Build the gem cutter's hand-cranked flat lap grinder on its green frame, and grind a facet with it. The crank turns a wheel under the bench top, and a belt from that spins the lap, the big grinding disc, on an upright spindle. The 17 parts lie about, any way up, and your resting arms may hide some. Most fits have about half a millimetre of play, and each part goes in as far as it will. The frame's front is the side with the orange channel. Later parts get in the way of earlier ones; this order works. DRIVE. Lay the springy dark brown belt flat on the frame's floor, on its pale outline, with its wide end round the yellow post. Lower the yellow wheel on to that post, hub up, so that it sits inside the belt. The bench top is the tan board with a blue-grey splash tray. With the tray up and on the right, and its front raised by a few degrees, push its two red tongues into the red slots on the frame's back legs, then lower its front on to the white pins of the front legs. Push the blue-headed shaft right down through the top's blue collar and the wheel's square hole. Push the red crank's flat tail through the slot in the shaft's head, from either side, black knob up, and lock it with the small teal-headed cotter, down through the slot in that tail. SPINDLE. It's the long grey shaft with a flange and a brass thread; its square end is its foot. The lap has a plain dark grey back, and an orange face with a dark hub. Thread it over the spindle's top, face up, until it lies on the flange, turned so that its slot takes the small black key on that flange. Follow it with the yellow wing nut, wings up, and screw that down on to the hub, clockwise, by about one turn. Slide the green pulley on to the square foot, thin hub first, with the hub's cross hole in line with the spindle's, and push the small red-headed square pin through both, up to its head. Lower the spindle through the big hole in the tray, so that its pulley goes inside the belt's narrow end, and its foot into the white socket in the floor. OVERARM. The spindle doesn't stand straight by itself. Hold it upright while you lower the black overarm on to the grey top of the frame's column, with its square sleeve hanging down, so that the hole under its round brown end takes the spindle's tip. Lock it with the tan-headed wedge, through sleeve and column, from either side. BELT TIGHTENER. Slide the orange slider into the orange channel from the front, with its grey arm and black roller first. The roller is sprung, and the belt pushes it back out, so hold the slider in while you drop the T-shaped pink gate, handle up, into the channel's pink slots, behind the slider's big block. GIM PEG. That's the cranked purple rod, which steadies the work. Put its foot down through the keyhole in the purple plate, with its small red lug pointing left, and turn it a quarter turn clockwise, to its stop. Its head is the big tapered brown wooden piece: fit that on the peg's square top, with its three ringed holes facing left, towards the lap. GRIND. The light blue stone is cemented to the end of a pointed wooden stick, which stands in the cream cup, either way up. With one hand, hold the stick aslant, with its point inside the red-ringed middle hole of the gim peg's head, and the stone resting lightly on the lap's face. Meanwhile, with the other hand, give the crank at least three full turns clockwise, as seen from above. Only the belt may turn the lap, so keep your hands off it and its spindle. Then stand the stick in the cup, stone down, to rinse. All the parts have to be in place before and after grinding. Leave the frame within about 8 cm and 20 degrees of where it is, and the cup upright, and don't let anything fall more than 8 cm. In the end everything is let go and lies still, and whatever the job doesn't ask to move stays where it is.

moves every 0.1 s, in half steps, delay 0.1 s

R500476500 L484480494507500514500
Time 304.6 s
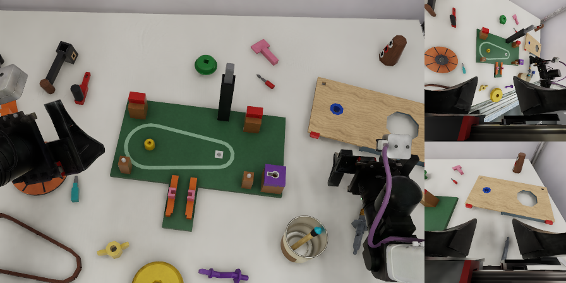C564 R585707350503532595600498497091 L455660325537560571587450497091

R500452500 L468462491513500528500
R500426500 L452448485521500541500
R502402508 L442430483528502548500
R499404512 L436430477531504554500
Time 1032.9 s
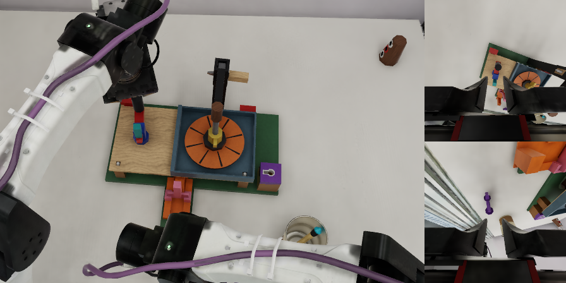C564 R514703293520597514511483598038 L471675362485586549596500529040

R505514474483496493500
R506510477484498494500
R506510480487498494500
R506510480487498494500
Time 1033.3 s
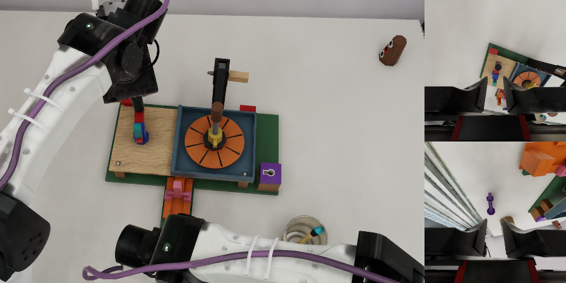C564 R514704292520597512509486599038 L471675362485586549596500529040

R507510483487498494500
R506508484489500495500
R505506489493500496500
R502502494
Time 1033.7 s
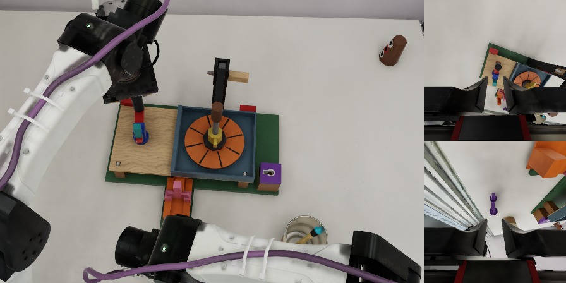C564 R514705290522597508508490599038 L471675362485586549596500529040

hold
hold
hold
R498498503
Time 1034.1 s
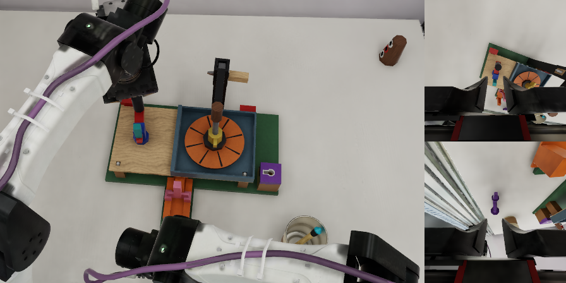C564 R515705289523597507508491599038 L471675362485586549596500529040

R498498503
R498498503
R498498503
R498498503
R498498503
R498498503
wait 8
R502520504499500502496
R504536508
R506542509501502503500
R511550505
R512548508
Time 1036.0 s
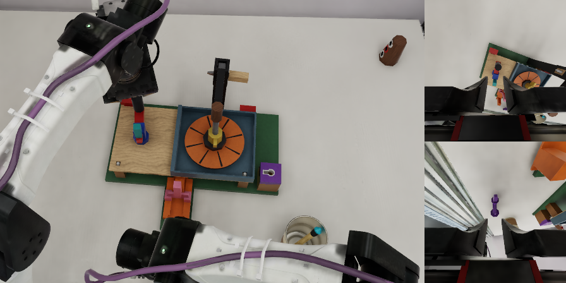C564 R515708289523597508508491599036 L471675362485586549596500529040

R510546507
R507538507
R508534506
R508532506
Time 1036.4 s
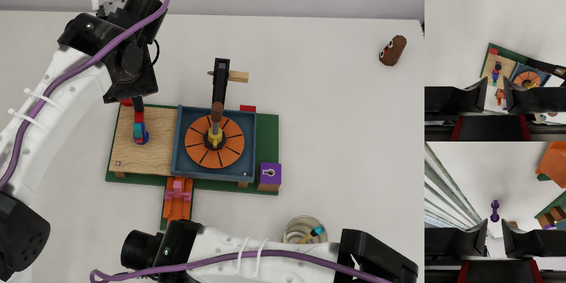C564 R515712290522597508508490599036 L471675362485586549596500529040

R511534505
R514536504
R512534503
R512526503
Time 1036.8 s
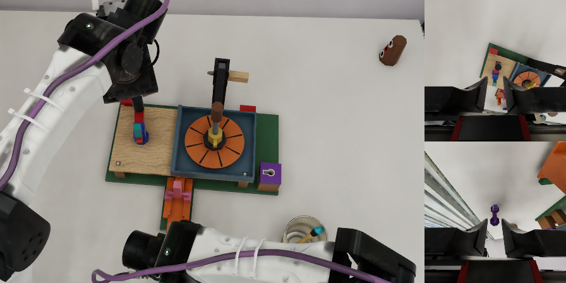C564 R515715290522597508508490599036 L471675362485586549596500529040

R511520502
R511516502
R513516502
R513516502
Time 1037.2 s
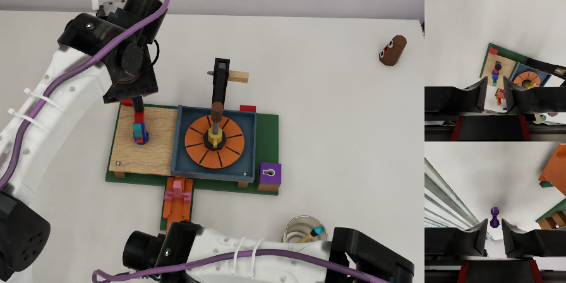C564 R515716290521597508508490599036 L471675362485586549596500529040

R512514501
R506508502
hold
hold
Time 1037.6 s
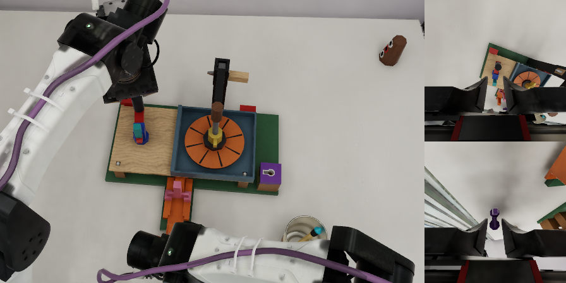C564 R517717291522597507508490599036 L471675362485586549596500529040

hold
hold
hold
R501500498498500499464
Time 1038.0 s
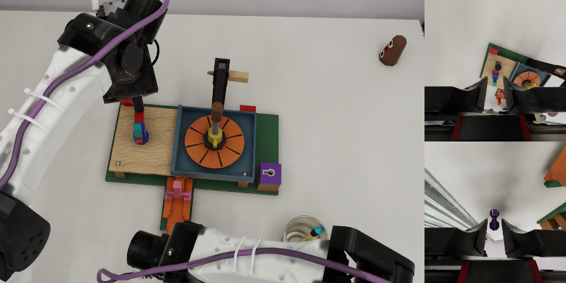C564 R517718291522597508508490599036 L471675362485586549596500529040

R501500498498500499464
R501500498498500499476
R501500498497500501490
R501500498497500501490
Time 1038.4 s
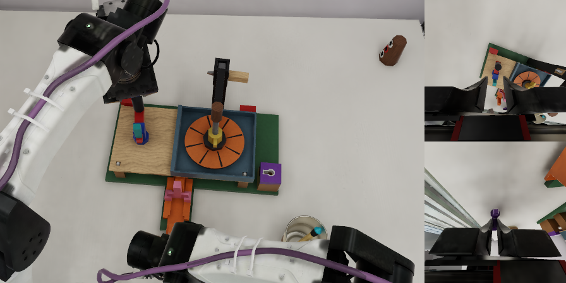C564 R517718291522597508508490599010 L471675362485586549596500529040

R501500498497500501490
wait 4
R496470502498500503490
R491440506497502508490
R490438508499502509490
R481416518497502519490
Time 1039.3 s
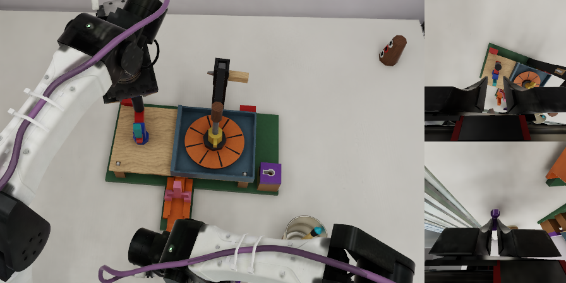C564 R517716291523597505509493599010 L471675362485586549596500529040

R476398525496502528490
R474380531494502534490
R475398527496502531490
R483400525495500533490
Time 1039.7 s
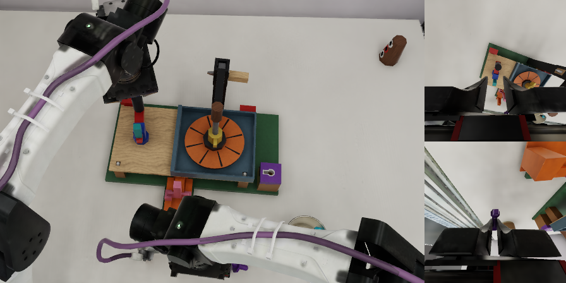C564 R514705296512599502512497599010 L471675362485586549596500529040

R492404523489498534490
R492406526488498535490
R492394540489500545490
R494390544489498553490
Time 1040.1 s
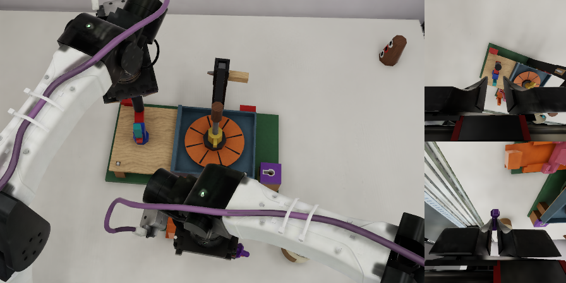C564 R515698300503600495514504599010 L471675362485586549596500529040

R494412527493494543490
R496418531495492547490
R496422535494490552490
R499428548496490560490
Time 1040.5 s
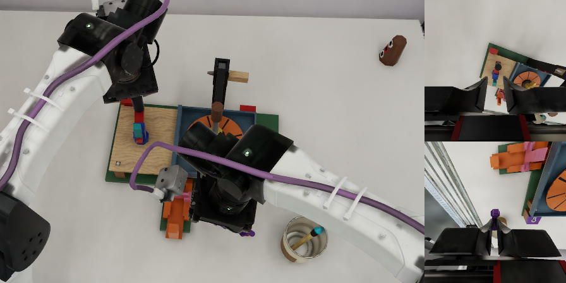C564 R517689306484598489514514598010 L471675362485586549596500529040

R504430565499492567490
R504440570507492569490
R502452566511488570490
R502468562515486568490 L514476490497504501540
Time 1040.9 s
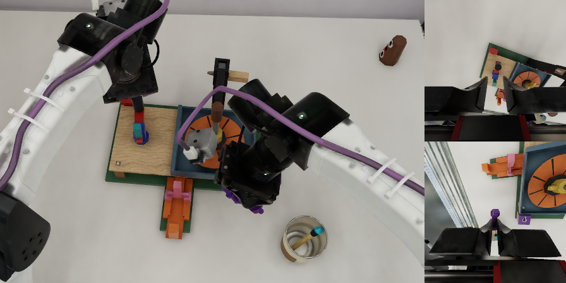C564 R523685318460590487514521597010 L471675362485586549596500529040

R499472562520486567490 L526450479494508501540
R492470552523486556490 L532440478496508502540
R489468548528486552490 L547452462494512501514
R491466547530488549490 L553480439489514505509
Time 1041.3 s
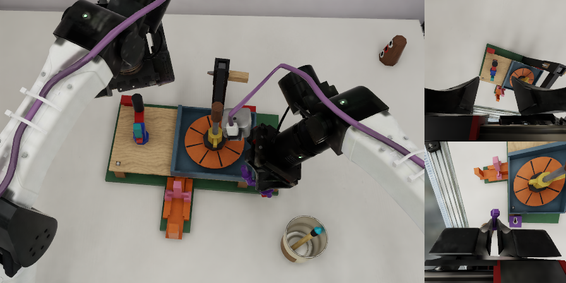C564 R527687325443581488510521597010 L475666361488585552597498526086

R499472548530490549490 L557492430487516506500
R499468540527492542490 L548494446491512503500
R501468542530494542490 L551492450497510498500
R501470539533492541490 L553496449499508494500
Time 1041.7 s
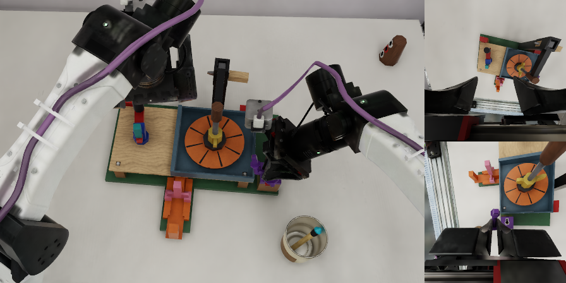C564 R530689331432573493508517598010 L483663351491587549599502515091

R508476539534494542490 L563498438501508491500
R504470537532494536490 L554490447504506491500
R496478531530494530490 L558486450509506482500
R486486524528492526490 L562486457513504477500
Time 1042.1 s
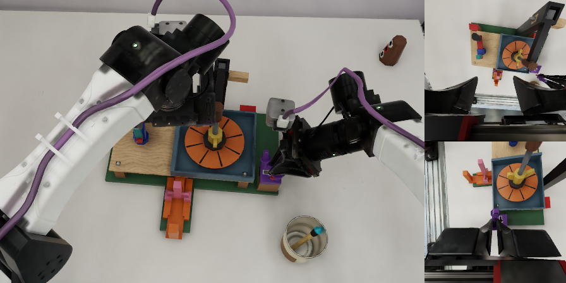C564 R535692336424564499507511599010 L491666341493589546600504508091

R486504517525492524490 L571498451512504474500
R487500516521494519490 L565494467512502474500
R488486518521494516490 L573506470514504468500
R483474518517494514490 L574516475513502466500
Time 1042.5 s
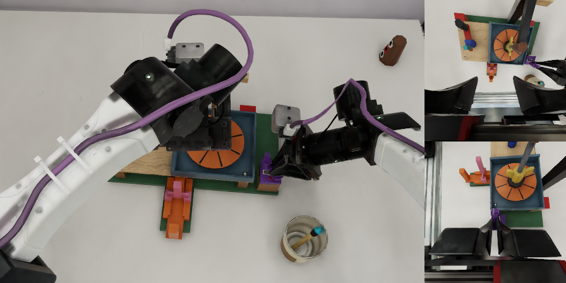C564 R535696337420560501506505600010 L499668332502588548600497502091

R482472512514494514490 L580526470514502461500
R484474509511496512490 L575510481514500464500
R486476507509496511490 L582514485516500458500
R487476506509496511490 L582520490517498456500
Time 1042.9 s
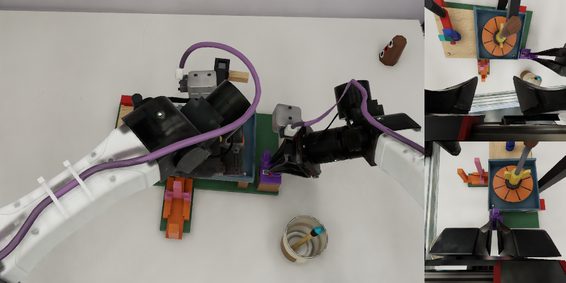C564 R534696338419559502505503600010 L505675326510587549599489499091

R488478504508496510490 L580536484515498452500
R491482503507498507490 L574520490514500457500
R494486501504498505490 L578514495516500451500
R497490501 L577508501517498449500
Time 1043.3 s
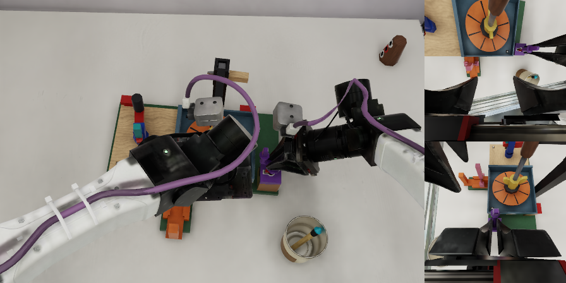C564 R533694339417555503503500600010 L512685321522583551597476497091

R498492499 L570512496517498449500
R500494500 L569504498515498452500
R501494498 L564494504517498453500
L558486507516498455500
